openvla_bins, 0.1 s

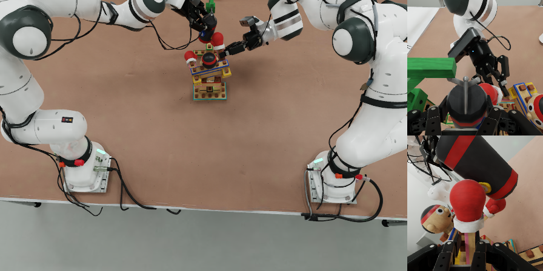R 77 -346 1139, -91 42 3, -15 -39 91, 27. L 22 -454 1074, 72 22 66, 2 94 -33, 61. Camera 1138, -1 -36 -93

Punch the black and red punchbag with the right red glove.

128 128 128 127 129 128 1 128 126 128 130 129 128 57
